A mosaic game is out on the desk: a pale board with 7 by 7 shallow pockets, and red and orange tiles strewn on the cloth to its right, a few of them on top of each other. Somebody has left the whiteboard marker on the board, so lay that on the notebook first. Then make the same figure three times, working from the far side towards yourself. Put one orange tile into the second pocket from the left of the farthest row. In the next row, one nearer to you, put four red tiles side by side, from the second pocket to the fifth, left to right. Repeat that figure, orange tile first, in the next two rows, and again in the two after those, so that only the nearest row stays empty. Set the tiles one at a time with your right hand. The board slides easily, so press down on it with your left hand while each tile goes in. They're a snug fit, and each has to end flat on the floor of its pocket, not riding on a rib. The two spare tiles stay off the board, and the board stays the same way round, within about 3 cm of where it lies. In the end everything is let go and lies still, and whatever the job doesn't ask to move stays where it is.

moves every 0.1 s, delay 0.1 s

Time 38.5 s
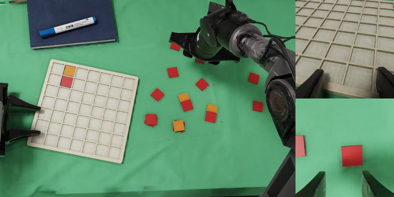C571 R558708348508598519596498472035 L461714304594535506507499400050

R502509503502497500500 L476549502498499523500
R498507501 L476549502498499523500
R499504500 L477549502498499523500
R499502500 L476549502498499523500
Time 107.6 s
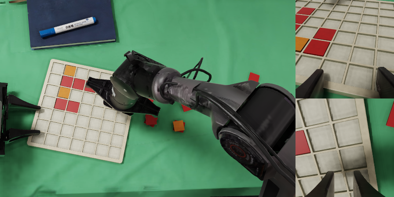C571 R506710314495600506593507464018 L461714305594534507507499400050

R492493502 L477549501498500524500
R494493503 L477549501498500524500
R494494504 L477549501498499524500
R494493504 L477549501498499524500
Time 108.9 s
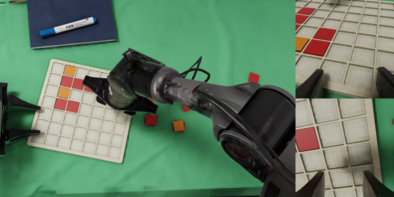C571 R505707315494599508593508465037 L461714305594534507507499400050

R551499519510522485500 L477550501498500524500
R553508517509520485500 L477550501498500524500
R537514510505513490500 L477550501498499524500
R522517505503507495500 L477550501498499524500
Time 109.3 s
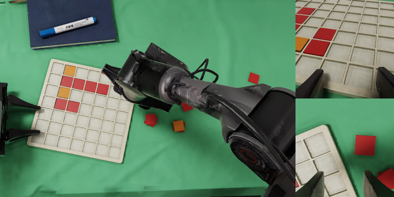C571 R519706321511598519584501446038 L461714305594534507507499400050

R511514501501503497500 L477550501498500524500
R506511499 L477550501498500524500
R504507500 L477550501498499524500
R504506499 L476550501498499524500
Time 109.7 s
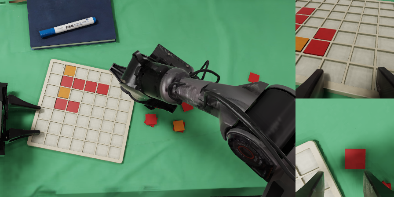C571 R521708322513597520583500444038 L461714305594534507507499400050

R504506499 L476551501498500524500
R504506499 L476551501498500524500
R504505499 L476551501498499524500
R503503499 L476551501498499524500
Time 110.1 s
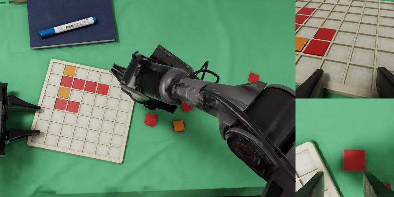C571 R521709322514597520583500444038 L461714305594534507507499400050

R502501500 L476551501498500524500
L476551501498500524500
L476551501498500524500
R503506499499501500500 L476551501498499524500
R506512498498502500500 L476551501498499524500
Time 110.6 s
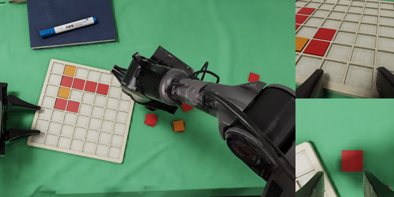C571 R522709322514597520583499444038 L461714305594534507507499400050

R508515497498503500500 L476551501498500524500
R507514498499503500500 L476551501498500524500
R504513499 L476551501498500524500
R501513500 L476551501498500524500
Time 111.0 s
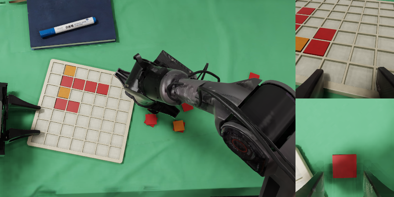C571 R524714321515597518581498442038 L461714305594534507507499400050

R501509499 L476551501498499524500
R502506498 L476551501498499524500
R502502497 L476551501498500524500
R503502496 L476551501499500524500
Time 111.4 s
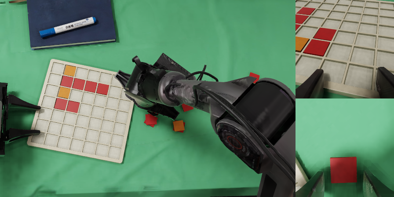C571 R524716321514597518581499441038 L461714305594534507507499400050

R503502496499500499482 L476552501498499524500
R503502497499500499482 L476552501498500524500
R503502497499500499491 L476552501498500524500
R503502497 L476552501498500524500
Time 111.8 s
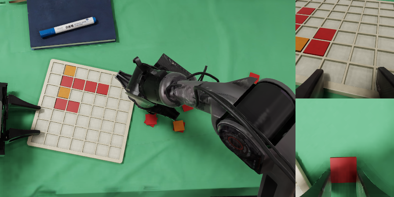C571 R524716320514597518581499441024 L461714305594534507507499400050

R503502497 L476551501498500524500
R502502497 L476551501498499524500
R502502497499500499506 L476551501498499524500
R502502498 L476551501498500524500
R503502498 L476551501498500524500
R502502498 L476551501498499524500
R502502498 L476551501498499524500
R502502498 L476551501498500524500
R502502498 L476551501498500524500
R502502498 L476551501498499524500
R501495498 L476551501498499524500
R501487499 L477550501498500524500
R491480496499498500490 L477550501498500524500
R480474495498496502490 L477550501498499524500
R453473492497489508504 L477550501498499524500
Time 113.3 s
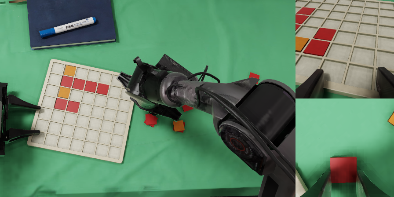C571 R525715319517597516581496442024 L461714305594534507507499400050

R433474490495482513500 L477550501498500524500
R420479486493476517500 L477550501498500524500
R417485483491473518500 L477550501498499524500
R424493483492476515500 L477550501498500524500
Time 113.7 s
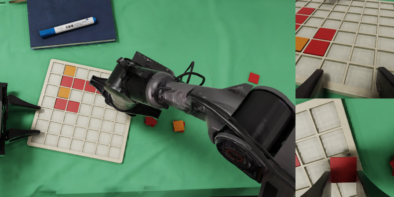C571 R503709314500600510592504462024 L461714305594534507507499400050

R432497484494480512500 L477550501498500524500
R448500489496487508500 L477550501498499524500
R461502493498492506500 L477550501498499524500
R474503498500497504500 L477550501498500524500
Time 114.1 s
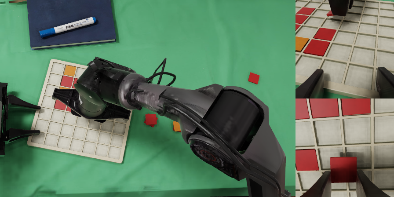C571 R487712308491600502597509477024 L461714305594534507507499400050

R481504502501498503500 L477550501498500524500
R486501505501499504500 L477550501498499524500
R491503505501499503500 L477550501498499524500
R497501505501500503500 L477550501498500524500
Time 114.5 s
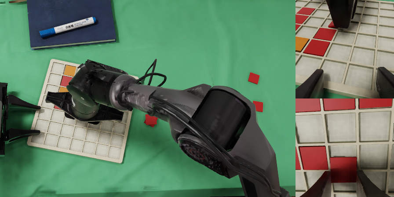C571 R486714308491600501597509479024 L461714305594534507507499400050

R501501506501500503500 L477550501498500524500
R504501507 L477550501498499524500
R508501508502500501500 L477550501498499524500
R508501510503500498500 L477550501498500524500
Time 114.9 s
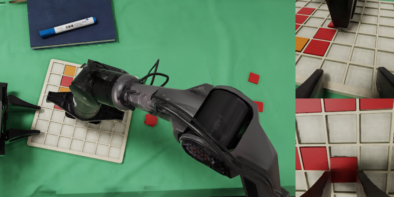C571 R486714309489599502597511479024 L461714305594534507507499400050

R507502511503500495500 L477550501498500524500
R506501510503500495500 L477550501498499524500
R505501507501500496500 L477550501498499524500
R504501504 L477550501498500524500
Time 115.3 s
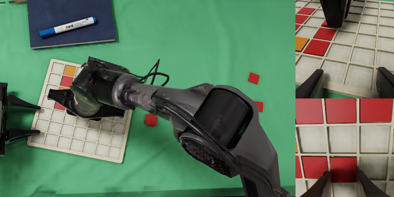C571 R486714311490599505597511480024 L461714305594534507507499400050

R504501503 L477550501498500524500
R504500503 L477550501498499524500
R504500503 L477550501498499524500
R504500503 L476550501498500524500
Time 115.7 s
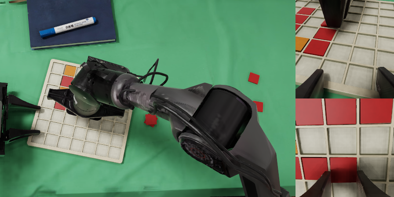C571 R486714311491599505598510480024 L461714305594534507507499400050

R504500502 L476551501498500524500
R504501502 L476551501498499524500
R503500502 L476551501498499524500
R503500502500501499514 L476551501498500524500
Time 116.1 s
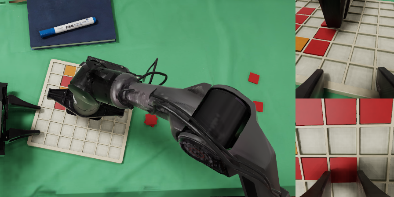C571 R486714311491600505598509480024 L461714305594534507507499400050

R503500502500501499511 L476551501498500524500
R502500502501501500505 L476551501498500524500
R495497500 L476551501498499524500
R494497499 L476551501498499524500
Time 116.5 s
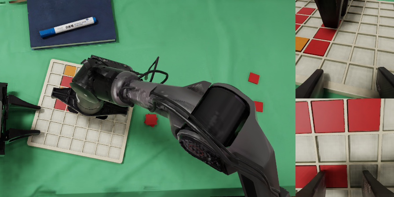C571 R489715312495600504598506480035 L461714305594534506507499400050

R494497499 L476551501498500524500
R494491499 L476551501498500524500
R494485499 L476551501498499524500
R505481500 L476551501498499524500
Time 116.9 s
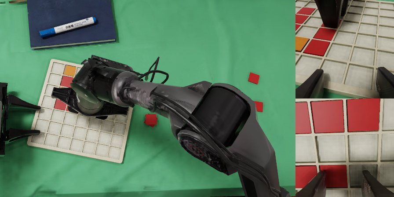C571 R489715312494600505598506479035 L461714305594534507507499400050

R515479500 L476551501498500524500
R538481501501499501500 L476551501498500524500
R556484502502499500500 L476551501498500524500
R569488504503498499500 L476551501498499524500
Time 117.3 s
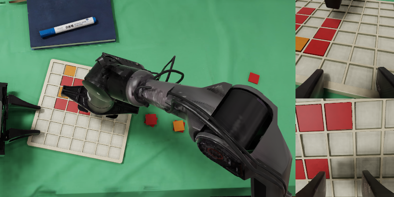C571 R498710312495600505597506478035 L461714305594534506507499400050

R572489506505497499500 L476552501498499524500
R574492507506497499500 L476552501498500524500
R574493507507496499500 L476552501499500524500
R574494507507496499500 L476552501499500524500
